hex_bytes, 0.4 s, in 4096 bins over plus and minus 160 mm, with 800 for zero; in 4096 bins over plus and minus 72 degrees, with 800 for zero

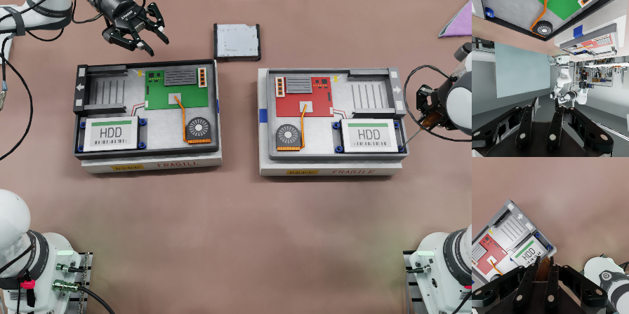R 452 801 390, -2 100 -1, 76 1 -65, 24. L -185 714 551, 71 4 -71, 71 1 71, 40. Camera 1042, 0 94 35, 100 0 0

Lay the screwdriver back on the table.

81E7EF7E280C80A2E0FFF8008008008008008008D3
